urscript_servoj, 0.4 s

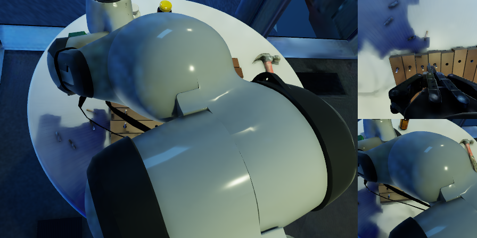R joints 30 28 -13 -113 3 138 110, 589 168 102, 2 -10 -99, 100 -5 2, 4. Camera 105 192 850, 48 -22 -85, -6 -98 21
servoj([0.5198, 0.4863, -0.2188, -1.9657, 0.0481, 2.4039, 1.9269])
rq_move(243)

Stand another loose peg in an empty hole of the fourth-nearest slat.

servoj([0.6605, 0.6208, -0.3645, -1.8093, -0.2499, 2.2095, 2.0751])
rq_move(255)
